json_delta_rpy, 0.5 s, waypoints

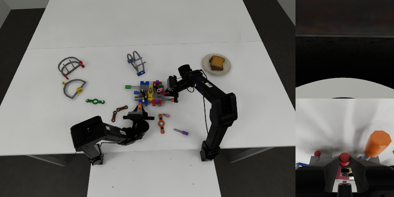R 347 -98 34, 6 65 -76, -100 8 0, 20. L 263 60 34, 98 -8 -20, 8 100 -1, 23. Camera -170 9 908, 49 0 -87, -3 -100 -2

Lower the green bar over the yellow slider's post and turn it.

{"right": {"position": {"x": -0.5, "y": -4.3, "z": 2.4}, "rotation": {"roll": -0.1, "pitch": 0.4, "yaw": 0.0}, "grip": 0.40}, "left": {"position": {"x": -20.0, "y": 2.0, "z": 3.4}, "rotation": {"roll": 0.0, "pitch": 0.0, "yaw": -0.2}}}
